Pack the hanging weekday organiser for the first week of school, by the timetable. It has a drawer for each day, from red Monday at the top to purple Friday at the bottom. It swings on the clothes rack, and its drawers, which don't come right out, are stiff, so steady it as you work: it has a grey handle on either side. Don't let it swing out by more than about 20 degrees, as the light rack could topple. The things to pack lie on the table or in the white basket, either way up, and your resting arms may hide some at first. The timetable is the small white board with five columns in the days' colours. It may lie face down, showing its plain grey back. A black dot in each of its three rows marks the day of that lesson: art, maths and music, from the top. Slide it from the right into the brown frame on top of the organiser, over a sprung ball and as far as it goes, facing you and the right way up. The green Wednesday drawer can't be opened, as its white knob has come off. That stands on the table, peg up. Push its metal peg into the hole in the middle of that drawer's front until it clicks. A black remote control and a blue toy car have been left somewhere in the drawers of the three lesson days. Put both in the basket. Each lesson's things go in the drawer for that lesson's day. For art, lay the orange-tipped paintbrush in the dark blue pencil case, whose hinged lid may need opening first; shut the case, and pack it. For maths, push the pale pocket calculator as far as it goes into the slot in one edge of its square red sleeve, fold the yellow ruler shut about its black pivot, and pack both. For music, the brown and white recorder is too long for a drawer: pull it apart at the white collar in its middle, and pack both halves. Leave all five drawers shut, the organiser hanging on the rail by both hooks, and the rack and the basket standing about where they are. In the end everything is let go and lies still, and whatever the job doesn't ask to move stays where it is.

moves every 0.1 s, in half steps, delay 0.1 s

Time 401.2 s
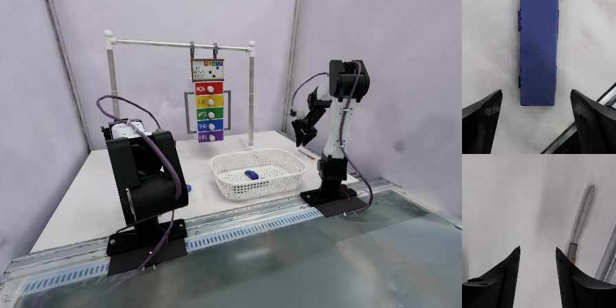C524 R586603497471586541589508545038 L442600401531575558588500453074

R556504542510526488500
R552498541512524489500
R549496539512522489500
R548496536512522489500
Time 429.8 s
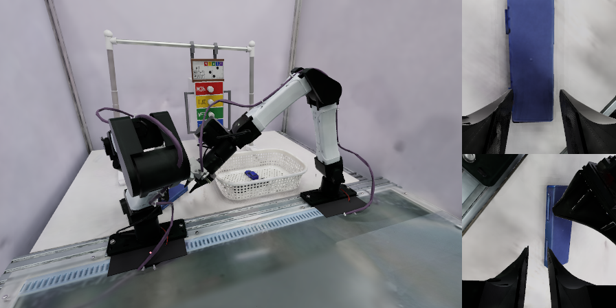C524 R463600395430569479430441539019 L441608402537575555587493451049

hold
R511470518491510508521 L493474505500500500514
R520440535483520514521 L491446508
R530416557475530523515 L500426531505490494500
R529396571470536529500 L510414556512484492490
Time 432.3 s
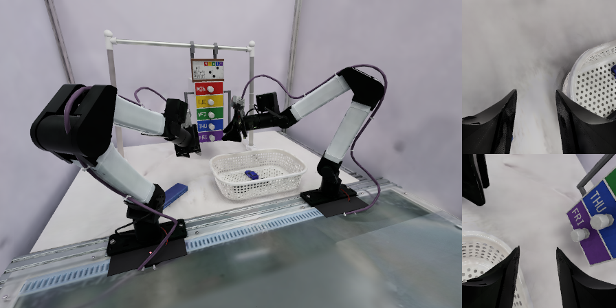C524 R491573457404519519511463592039 L465586444515550585597475497041

R528472563478516523500 L522410597542460475500
R528476569476516525500 L524410596542460475500
R526484569475516523500 L525410594543460474500
R524492570476514522500 L525412592542460475500
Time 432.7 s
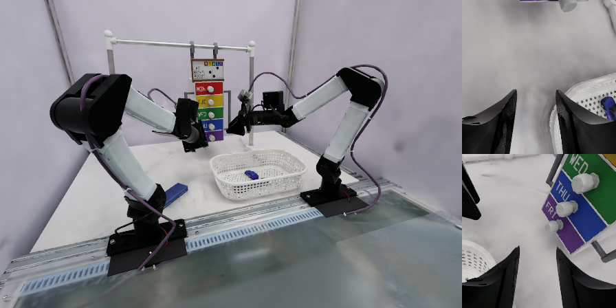C524 R497568468405510529525472593039 L469584453506543590595471507041

R522510576476516519500 L526414590540462474500
R518516581476514519500 L523414588540462474500
R515516581478514520500 L523416585540462474500
R509508563483510517500 L517422567536468476500
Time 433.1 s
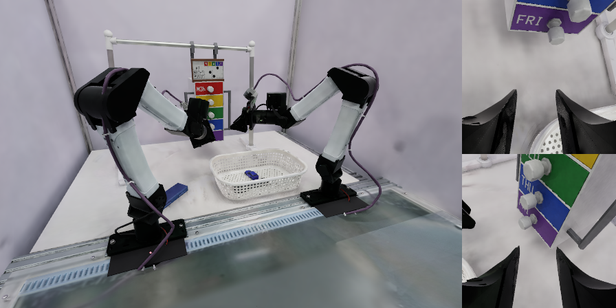C524 R501571481408507538537485592039 L473581463497535594592465516041

R504496554489506517500 L515426557535470477500
R500488547491504516500 L510428550532474477500
R500488550493504515500 L513430550531476479500
R500492550494506513500 L514434546527478481500
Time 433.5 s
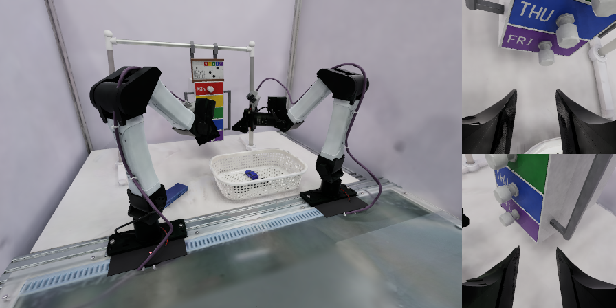C524 R503573487410505543542493590039 L475579469491529595589460521041

R499492541495504512500 L512438539525480482500
R497488537497502510500 L511440536525482482500
R499490536498502509500 L510444532524482484500
R497490534498502509500 L508446531523484485500
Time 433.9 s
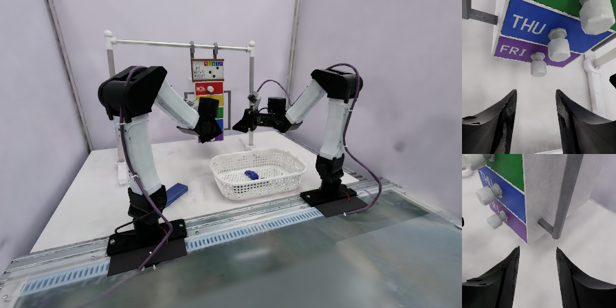C524 R504574491411503545545497589039 L476578472487527595587458524041

R498492533498502509500 L511444530523484485500
R498496533496502507500 L509444529523484485500
R498492527499502507500 L509446526521486484500
R496490523 L506450521520488486500
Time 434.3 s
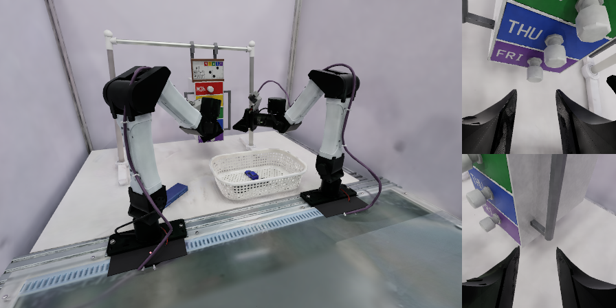C524 R504575494412502547547499588039 L477577474485525596586456525041

R496490517 L504450519519490487500
R496492517 L503450518519490487500
R496494517 L504452517519490487500
R496496517 L506456515518492489500
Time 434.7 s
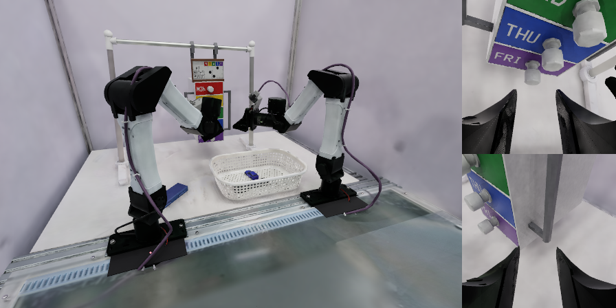C524 R504574494412501547547499588039 L477575475483522596585453526041

R496496515 L504470511512494492500
R499494507 L500486506505496497500
R499494502
hold
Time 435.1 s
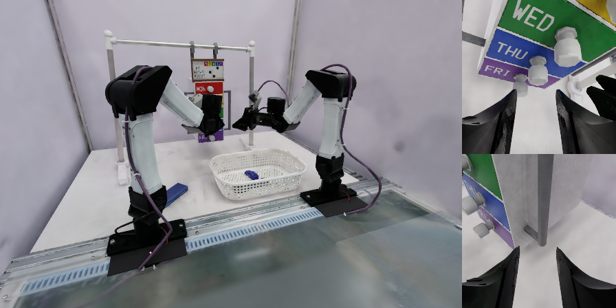C524 R504574496412500547547500588039 L478570476481517597582448525041

L501506498
L501506498
L501506498
L501506498
L501504498
L501504498
L501504498
L501504498
R490500512 L509512505497504503500
R479500522 L514520512499504504500
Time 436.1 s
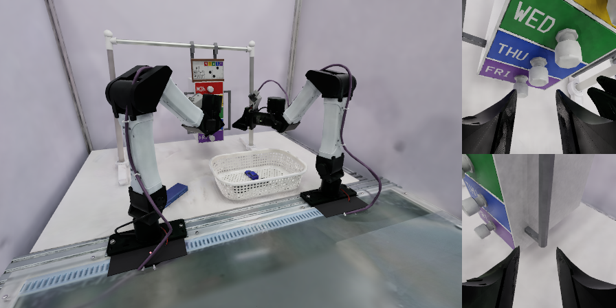C524 R503573496412500547547499588039 L478571476481517597582449526041

R479502522500498500500 L514518512499504504500
R477510517 L509506518
R478512510 L502488523504504501500
R475508511 L498478527507504501500
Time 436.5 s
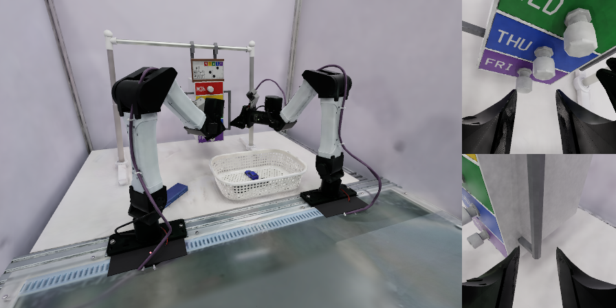C524 R501572500412499547547499588039 L479575478482520596583451526041

R479508506 L498482521506504500500
R482512503496500499500 L490488521
R480516499 L489490522
R476516501 L489488525
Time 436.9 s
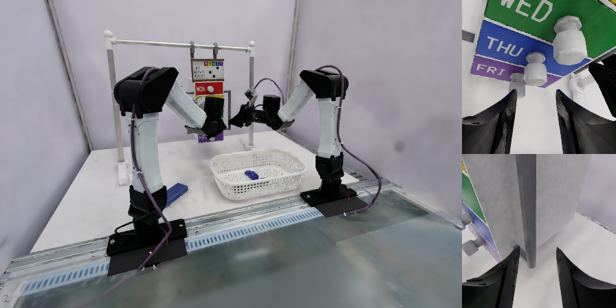C524 R499571502412498547547498588039 L480574480483519597583450524041

R472514500 L489490525
R474512499 L488490521
R481512497 L490488515
R487514497 L490488512
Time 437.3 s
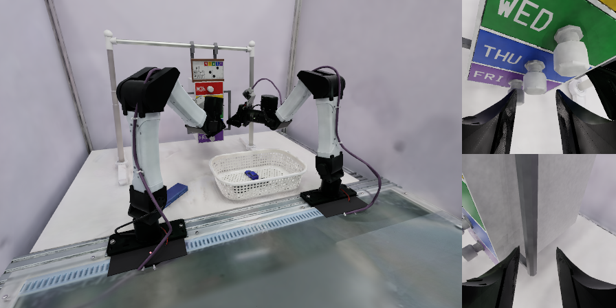C524 R497571503411497545545498589039 L479575482483520597583450524041

R490516497 L492488509
R490518497494502498500 L492488509
R491518495494502498500 L491488508
R491518495 L491490508
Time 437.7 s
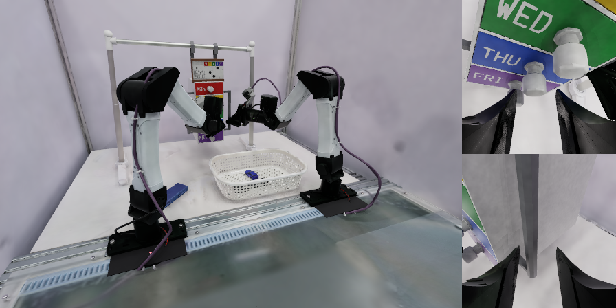C524 R496571503411497546546499589039 L479574482484519597583450524041

R495512496 L494490508
R500508500 L495492506
R503506500 L500494503
R503506500
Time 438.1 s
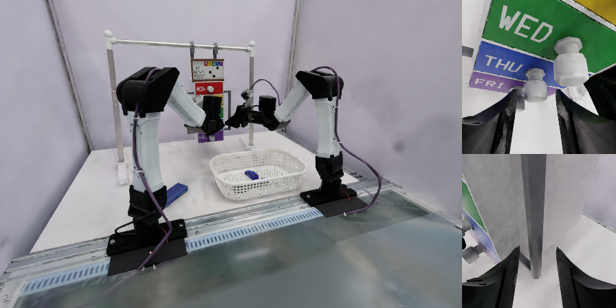C524 R495572503411498546546499589039 L478573483483518597583450523041

R501504498
hold
hold
R501502498500500500461 L500500500500500500460
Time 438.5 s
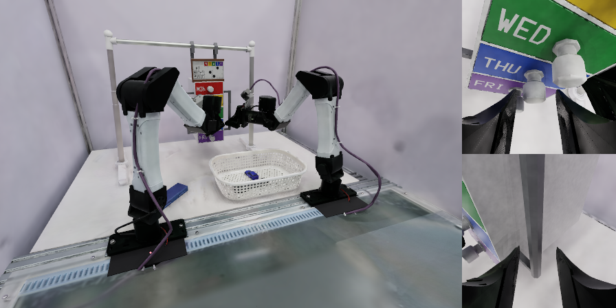C524 R495573503411499546546500589039 L478573483483518597583450523041

R501502498500500500461 L500500500500500500460
R501502498500500500474 L500500500500500500472
R502502501500500500488 L500500500500498500477
R502502501500500500488 L500500500500498500477
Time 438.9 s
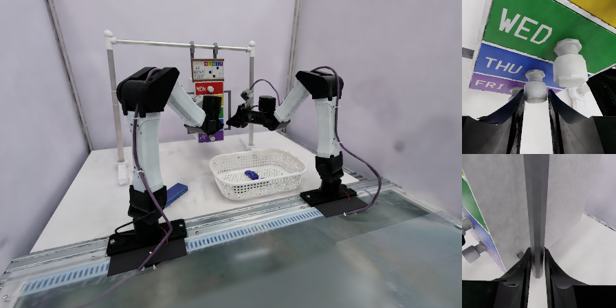C524 R495573502411499546546499589012 L478573483483518597584450523024

R502502501500500500488 L500500500500498500477
L504500485
L508498472
L514500446
L519502422
L526504399
R505500507 L533506387
R506500508 L535508388
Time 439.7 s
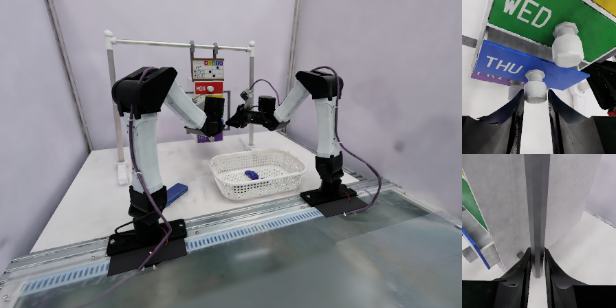C524 R494573501410499544544501590012 L480572474480516597583450526024

R506500508 L533508389
R506500508 L532508391
R505500507 L532508391
R505500507 L531508392
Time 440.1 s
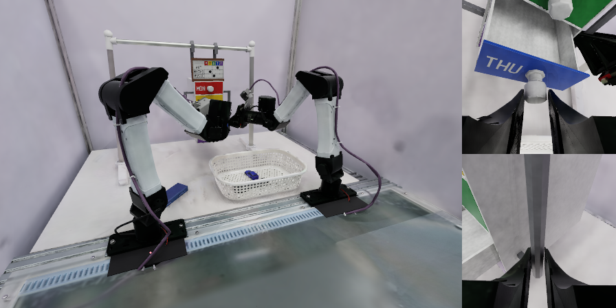C524 R494573501410499544544501590012 L485573461480516597583450526024

R505500507 L527510397
R505500507 L520508417
R505500507 L515508429
R505500507 L513508438
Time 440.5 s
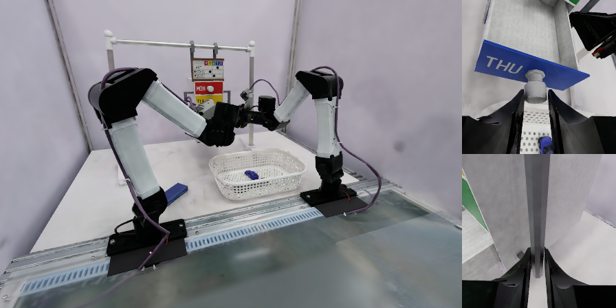C524 R494573501410499544544501590012 L488573450480516597583451526024

R505500507 L515508439
R505500507 L510508451
R505502507 L509508455
R505500507 L508508460
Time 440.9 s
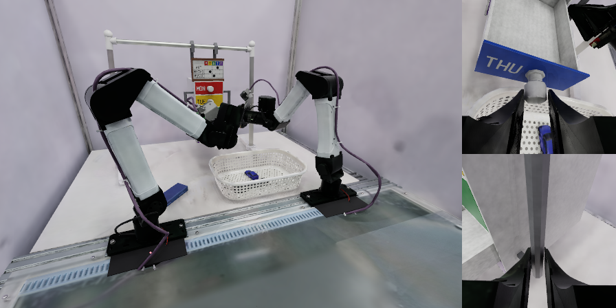C524 R494573501410499544544501590012 L490573445479516597583451526024

R505500507 L508508457
R505500507 L508508457
R505500507 L507508461
R505500507 L504508467
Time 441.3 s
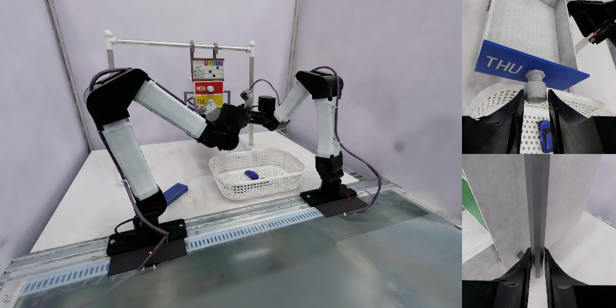C524 R494573501410499544544501590012 L491573442479516597583451526024

R505500507 L502508473
R505500507 L500508482
R505500507 L498508487
R503500505 L498506490
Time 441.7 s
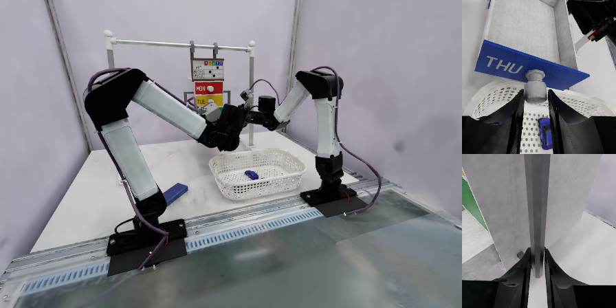C524 R494573501410499544544501590012 L491573441480516597583450525024

R503500505 L498506490
R503500505 L498506490
R503500505 L498506490
R503500505 L498506490
R503500505 L498506490
R503500503 L498504493
L498504496
